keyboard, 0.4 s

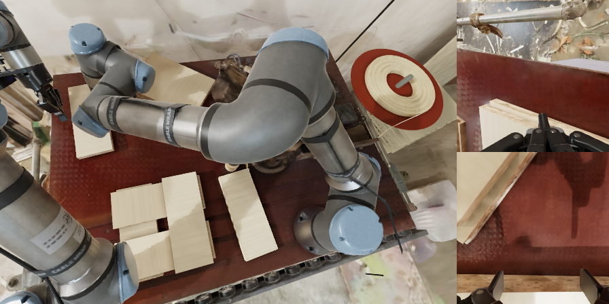R -337 716 398, -18 98 -6, 32 0 -95, 88. L -479 700 355, 24 81 -54, -26 58 77, 0. Camera 747, 10 93 34, 99 -11 0

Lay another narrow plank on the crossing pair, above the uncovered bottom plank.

R> a2 f4 L> d2 f4 w1
